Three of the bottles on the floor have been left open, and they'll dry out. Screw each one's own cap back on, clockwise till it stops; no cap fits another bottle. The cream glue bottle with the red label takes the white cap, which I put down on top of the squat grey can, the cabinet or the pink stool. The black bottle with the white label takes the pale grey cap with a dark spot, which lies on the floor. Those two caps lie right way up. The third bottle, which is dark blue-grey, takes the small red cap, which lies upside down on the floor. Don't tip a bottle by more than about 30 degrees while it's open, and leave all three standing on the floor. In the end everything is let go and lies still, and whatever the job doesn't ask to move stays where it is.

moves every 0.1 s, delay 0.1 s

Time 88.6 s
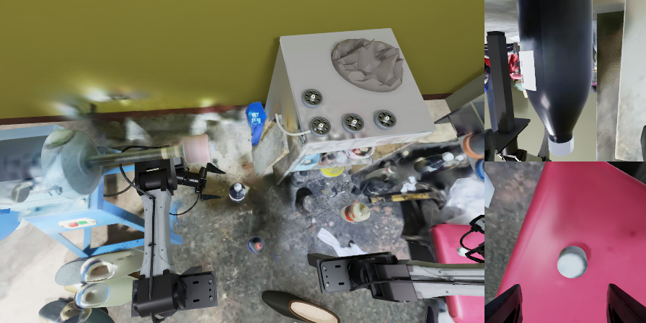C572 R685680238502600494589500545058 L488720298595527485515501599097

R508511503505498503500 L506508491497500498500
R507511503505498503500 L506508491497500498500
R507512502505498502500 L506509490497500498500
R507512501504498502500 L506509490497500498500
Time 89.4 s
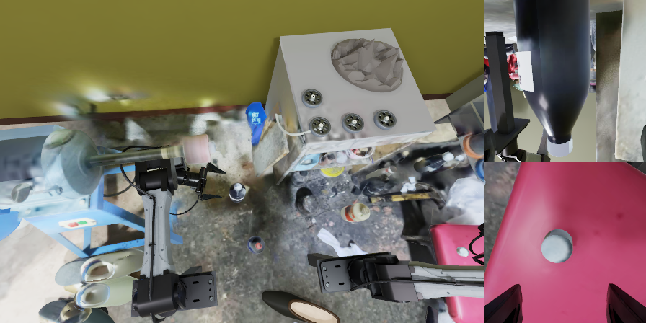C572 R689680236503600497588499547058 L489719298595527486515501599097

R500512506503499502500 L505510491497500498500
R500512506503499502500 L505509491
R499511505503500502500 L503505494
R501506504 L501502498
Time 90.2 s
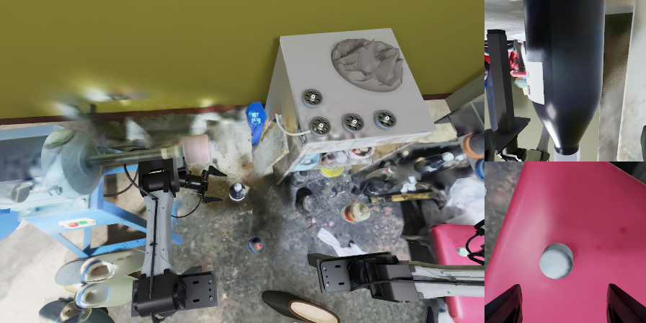C572 R689683237500600500588500547058 L490722295596524485515503599097

hold
R497507499498500498500
R494514498497500496500
R488515498496500498500
R484514496495500500500
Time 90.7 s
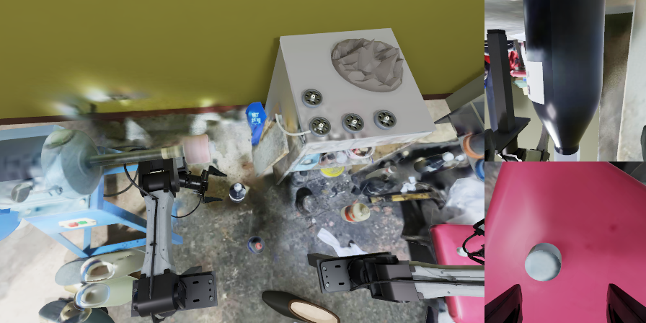C572 R690686237504600500588496547058 L490722295596524485515503599097

R491510495495500498500
R492509496495500498500
R491508497495501499500
R492506498496501500500
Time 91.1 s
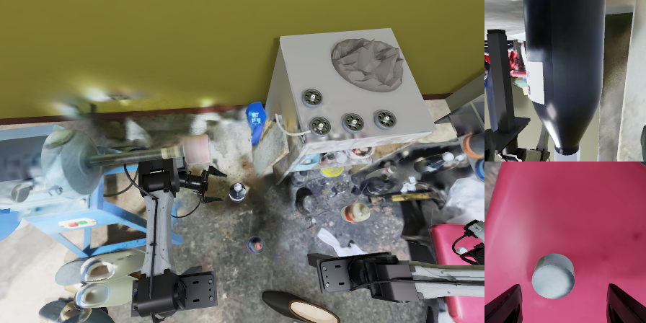C572 R689690236507600498588494547058 L490722295596524485515503599097

R491506498497500501500
R491509499497501501500
R490512499497501502500
R489512498497501503500
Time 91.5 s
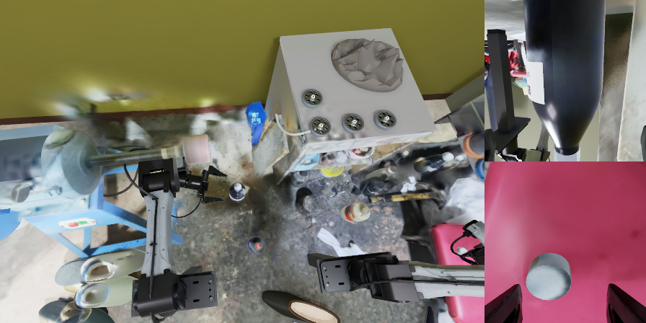C572 R690690236510599497588493547058 L490722295596524485515503599097

R488511498497501503500
R489509499497500503500
R490507499497500502500
R489507499497501502500
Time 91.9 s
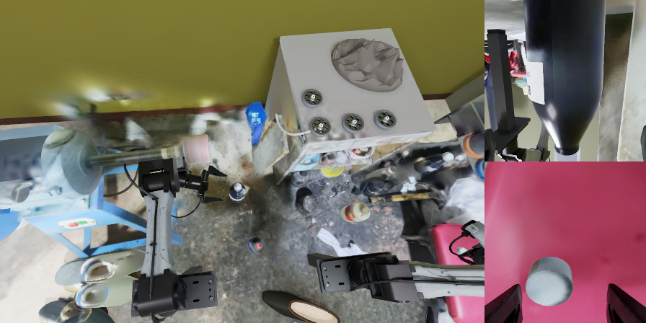C572 R690692236509600497588493547058 L490722295596524485515503599097

R489507499497501502500
R490506499498501503500
R495503499
R497502499
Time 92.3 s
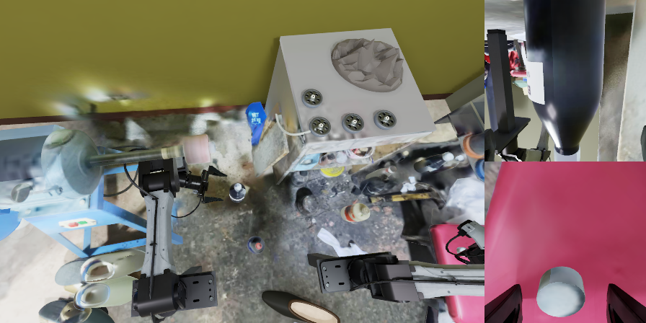C572 R688693236508600496588495547058 L490722295596524485515503599097

R497502500
R498501500
R498501500
hold
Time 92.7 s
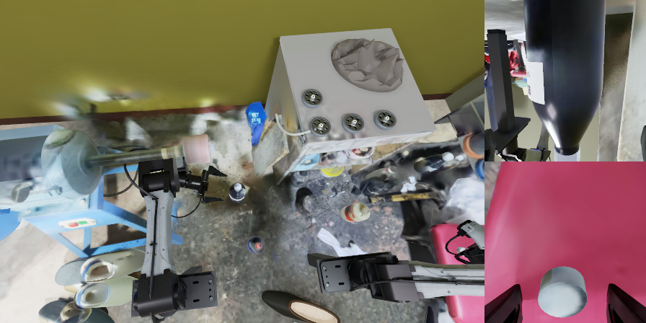C572 R688693236508600495588495547058 L490722295596524485515503599097

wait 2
R499500502500499500491
R499500503500499500491
R499500503500499500460
R499500502500500500460
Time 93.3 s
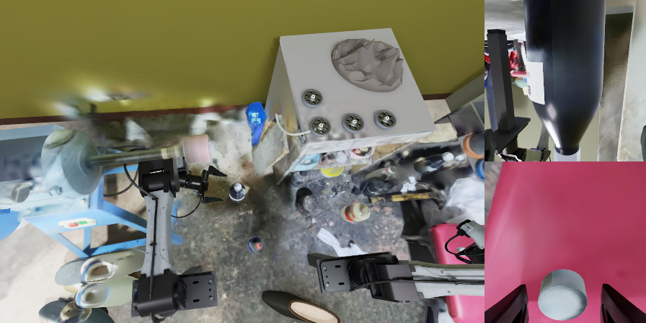C572 R688693236508600495588496547040 L490722295596524485515503599097

R499500500500500500470
R499500500500500500474
R499500500500500500474
R499500500500500500474
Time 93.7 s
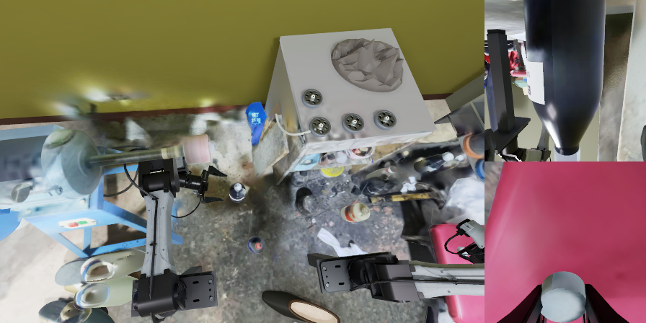C572 R687693236507600495588496547027 L490722295596524485515503599097

R497486502
R495473503500499500490
R485471513500495501490
R482471522500492499490
R485473526500491497490
R482479527501490498490
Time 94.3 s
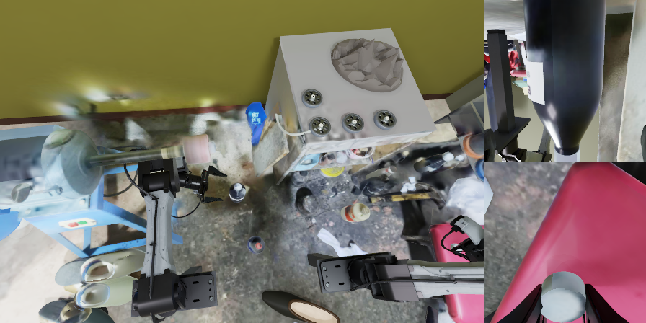C572 R679690240502600494586502551027 L490722295596524485515503599097

R480484525501490498490
R478487525501489498490
R479488526502489497490
R479489527502488496490
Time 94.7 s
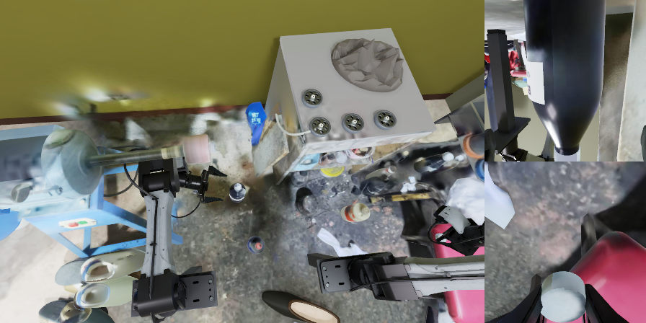C572 R668690248497600493580506560027 L490722295596524485515503599097

R479490526503488496490
R477492525503488496490
R476494524503488496490
R476495524504488497490
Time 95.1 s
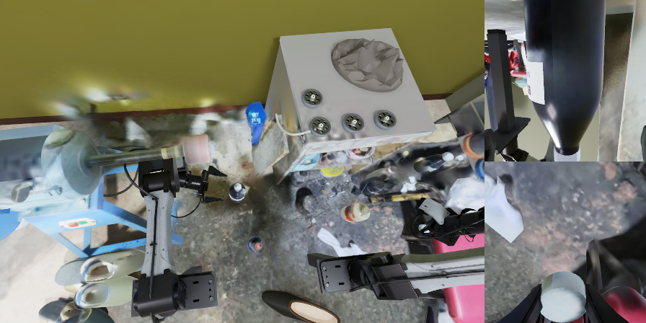C572 R656691254497600493572507569027 L490722295596524485515503599097

R475497524504488497490
R475498524505488497490
R474499524505488497490
R473500524506488497490
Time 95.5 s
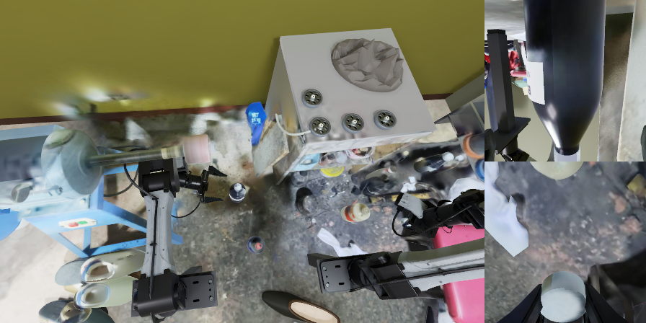C572 R645694259498600492563507578027 L490722295596524485515503599097

R474501523506488497490
R476501522506490498490
R485498518506493498490
R490499517506494498490
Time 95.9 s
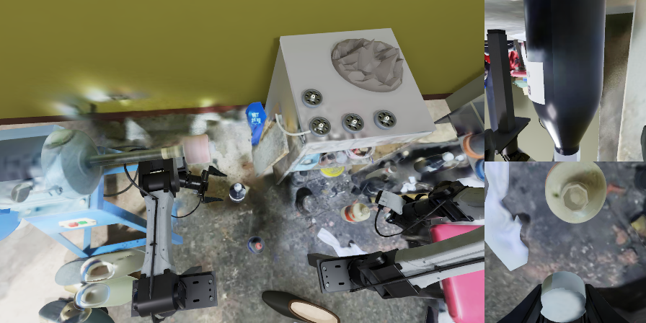C572 R634698263499600493552506585027 L490722295596524485515503599097

R494500515506496498490
R494502515505496499490
R493503512504497499490
R493504510504498500490
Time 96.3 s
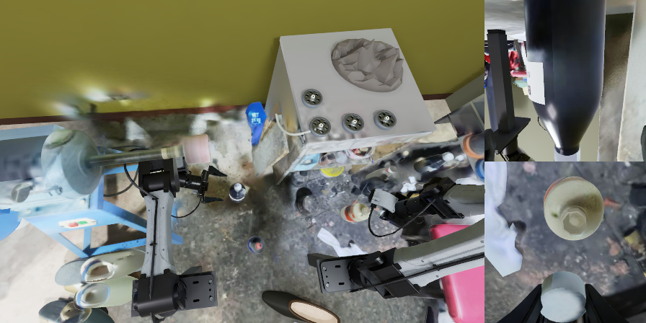C572 R631699266501600496547503588027 L490722295596524485515503599097

R492505507503498501490
R493505507503498501490
R494504508503498501490
R493504508503498501490
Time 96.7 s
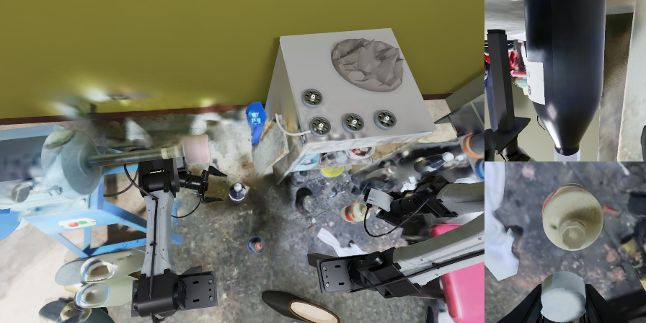C572 R628701267502600496544503590027 L490722295596524485515503599097

R495503507503499501490
R497502506
R499500506
R500500506
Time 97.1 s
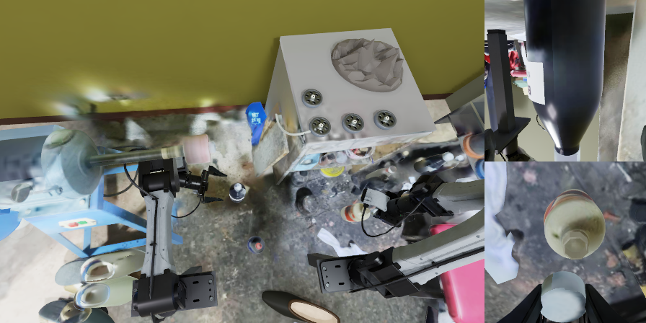C572 R627702267501600496543503590027 L490722295596524485515503599097

R500499506503500500490
R500499506
R500499504
R501499503
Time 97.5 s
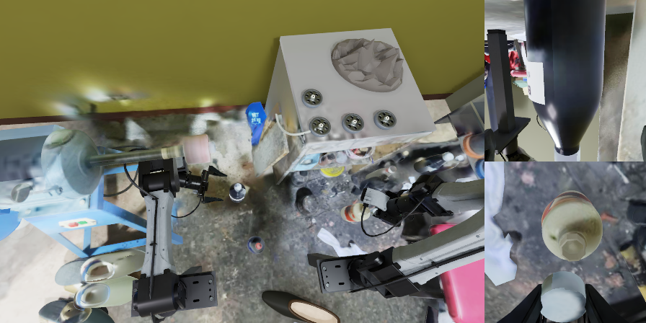C572 R627702268501600498543502590027 L490722295596524485515503599097

R501499502
R501499502
R501499501
hold
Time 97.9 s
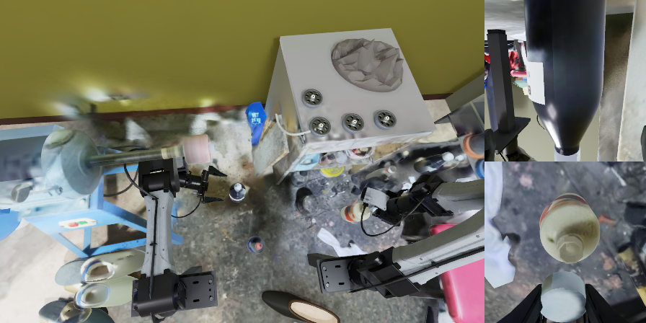C572 R626702268501600499543501590027 L490722295596524485515503599097

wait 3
R500503502
R499508504
R497513504
R495517502
R497517501
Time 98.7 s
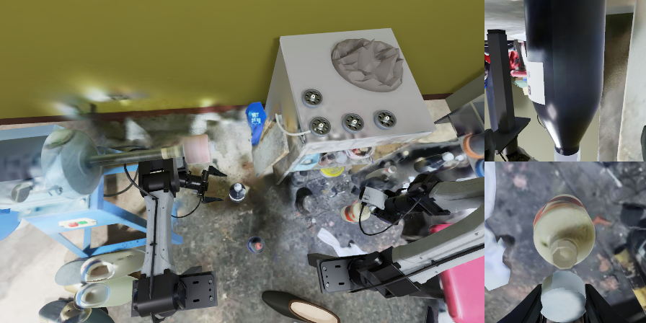C572 R626705270502600500543500590028 L490722295596524485515503599097

R500516502
R503514502
R504512504
R503511502500499500490
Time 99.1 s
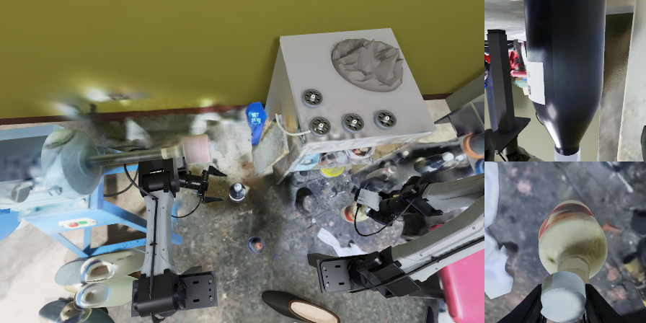C572 R624709269500600498543501590028 L490722295596524485515503599097

R501511501499499501490
R500511500
R498513498498499502490
R494515494497500503490
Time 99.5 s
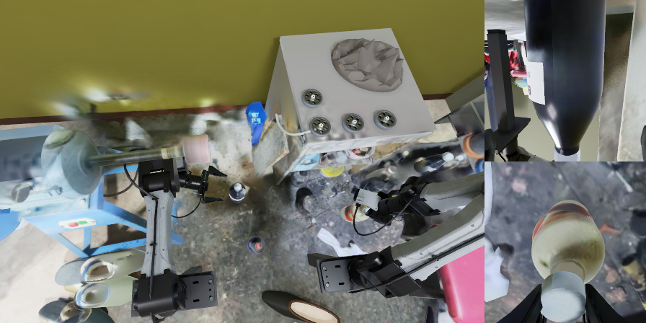C572 R624712269500600498543502590028 L490722295596524485515503599097

R494514494497499503490
R493515493497499503490
R490515490496511503490
R488515488495523504490
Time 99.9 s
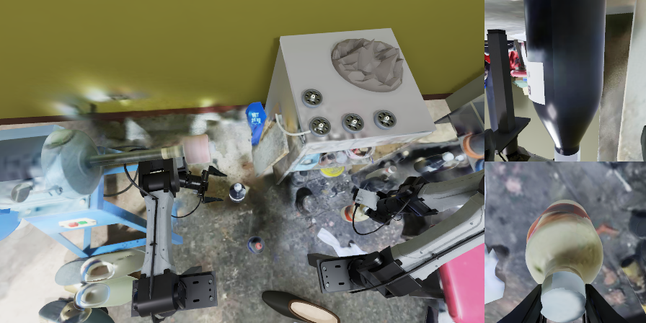C572 R626713270502600500544500590028 L490722295596524485515503599097

R487515487495544504490
R487514487495559504490
R487513487494570503490
R487512487494576503490
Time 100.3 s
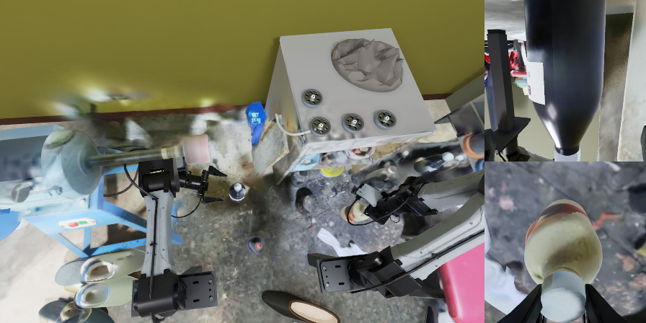C572 R625713271502600499575499566028 L490722295596524485515503599097

R488512487495579503490
R488511488495580503490
R488511488495580503490
R488510488495580503490
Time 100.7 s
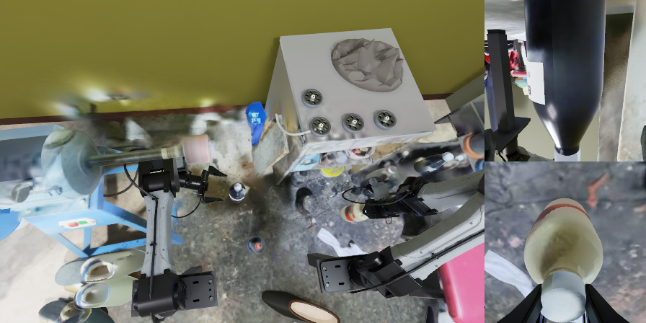C572 R624714273501600497600499498028 L490722295596524485515503599097

R490510489495580502490
R492511491495580501490
R493512491495580501490
R494513491495580500490
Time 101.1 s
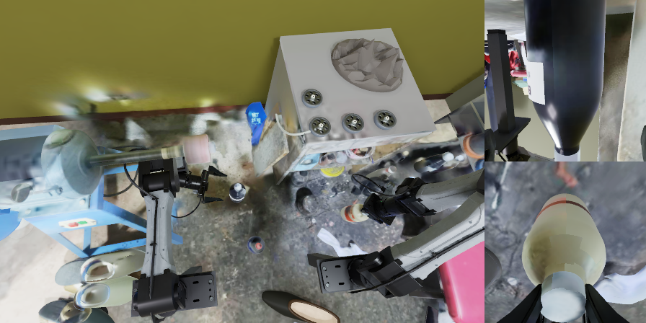C572 R625715275497600496570499429028 L490722295596524485515503599097

R493514489494580501490
R492513488493580501490
R492510488493581501490
R492511487493582501490
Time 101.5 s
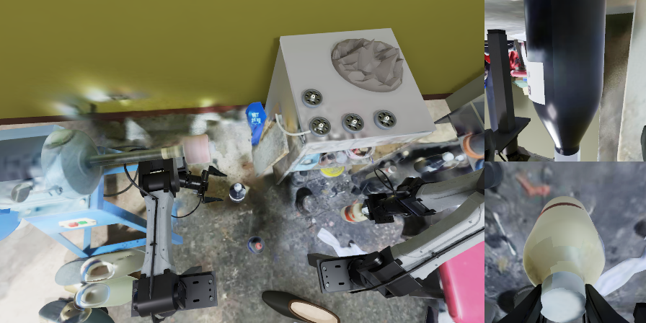C572 R627715276496600498508499400028 L490722295596524485515503599097

R493511486492598501490
R493511486492612501490
R494511487492586501490
R495514486492561501490
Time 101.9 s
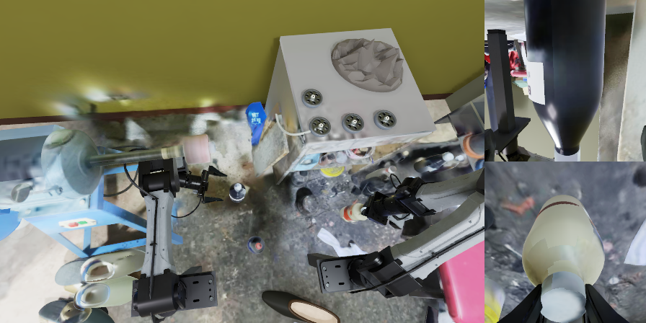C572 R628715276494600501447497415027 L490722295596524485515503599097

R496514485492537500490
R495514483492520501490
R500500500500500500490
R500500500500500500490
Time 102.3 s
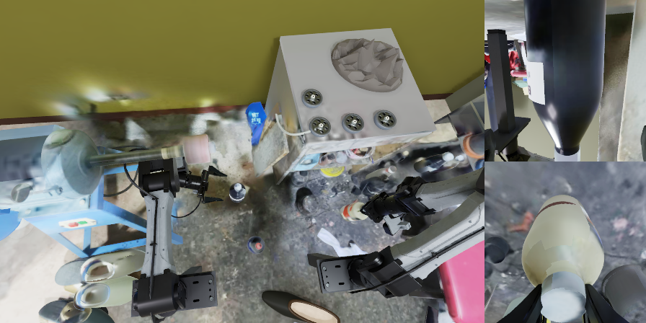C572 R629715276494600503420497440027 L490722295596524485515503599097

hold
R500501498
R500501498
R500501498
R500501498
R500501497
R500501498
R500501498
R500501498
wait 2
R496503495497498500490
R493506492494497500490
R491508489493497501490
R490509487493497501490
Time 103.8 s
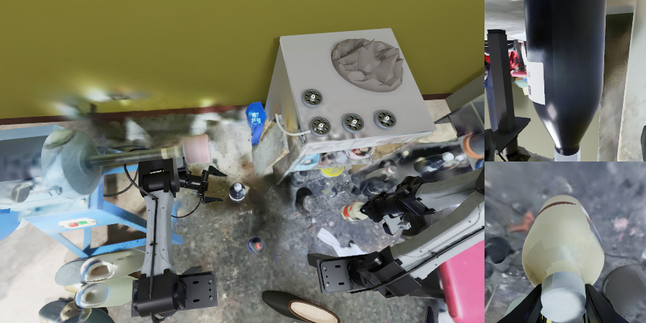C572 R629715276495600502421497439027 L490722295596524485515503599097

R488511486493498503490
R487512484492498503490
R485513482492498504490
R483514480492498504490
R482515478491498505490
R481516478491498505490
R481516478491504505490
R481515478490509505490
R481515478490515505490
R481515478490521505490
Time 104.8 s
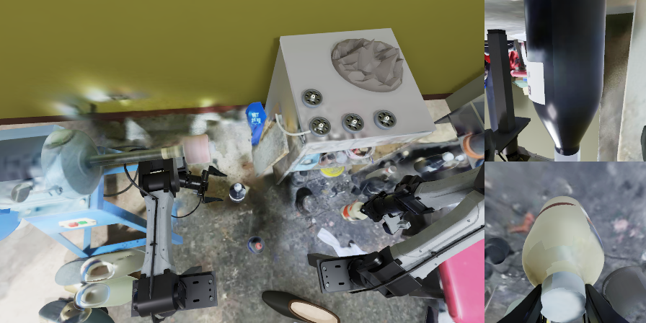C572 R629715276495600501420497440027 L490722295596524485515503599097

R481516477491525505490
R482516477491527504490
R482516477491521504490
R482516477491515504490
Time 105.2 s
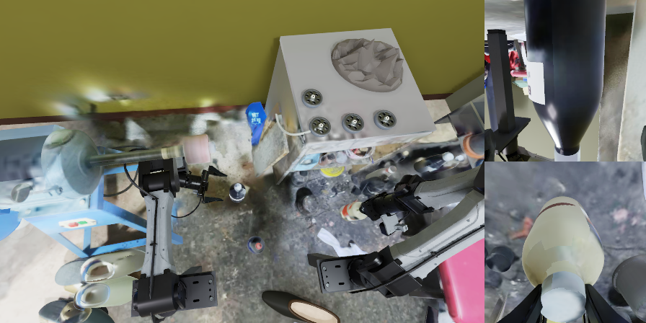C572 R629715276495600502411496454027 L490722295596524485515503599097

R483516476491511504490
R483516476491509504490
R484516476491507504490
R484516476491506504490
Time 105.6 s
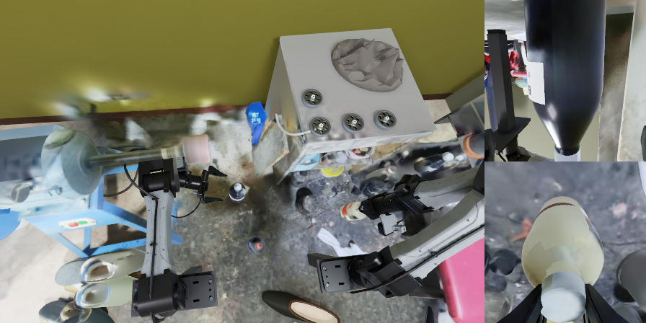C572 R629715276495600502409496460027 L490722295596524485515503599097

R484516476491506504490
R484515476491506504490
R488512481492505503490
R491509485494504502490
R492509486494504501490
R495506490495503500490
R499503495497502499490
R500500496497501499490
R501497497498501498490
R501496497498501498490
R501494497498501498490
R501494497498501498490
R501494497498501498490
R501494497498501498490
R501494497498501498490
R502495499
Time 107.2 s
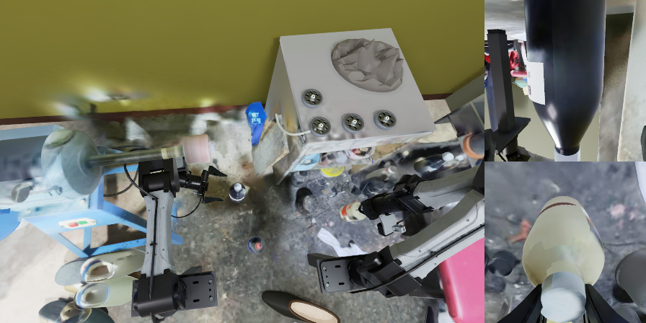C572 R628715275495600500409495460027 L490722295596524485515503599097

R506495503
R507496506
R505497505
R503499504
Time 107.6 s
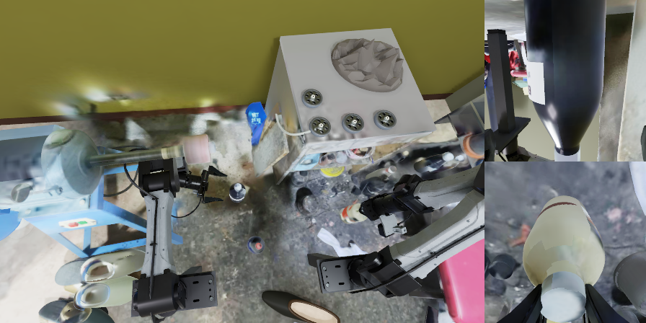C572 R628714274496600499408496461027 L490722295596524485515503599097

R502499503
R502499503
R502500503
R502500502
R501500502
R501500502
R501500502
R501500502
R501500502
R501500502
hold
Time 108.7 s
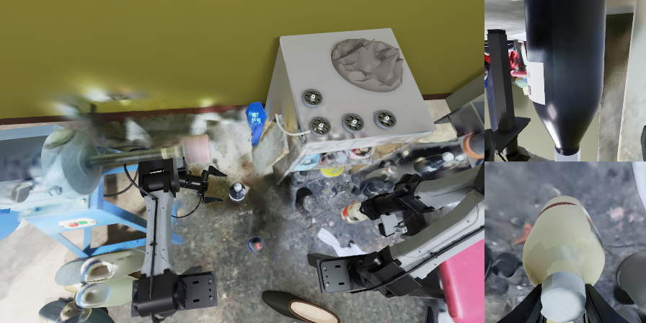C572 R629713275497600500408497461027 L490722295596524485515503599097

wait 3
R500502500
R500505500
R500506500
R498508498
